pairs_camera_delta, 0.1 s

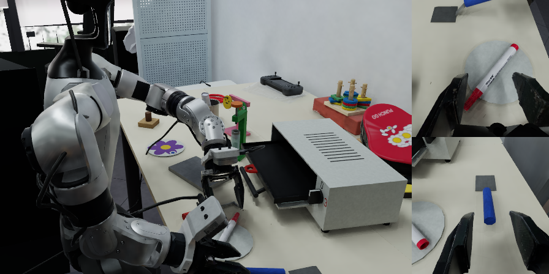R 53 202 611, 87 29 40, 27 40 -88, 39. L 44 141 771, 19 89 -42, -97 10 -23, 51. Camera 510, 0 -91 -42

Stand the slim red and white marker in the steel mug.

R: position x=+0 y=+0 z=+0 grip=+1 | L: position x=+0 y=+0 z=+0 rotation rx=+0.1 ry=+0.2 rz=-0.1 grip=+1
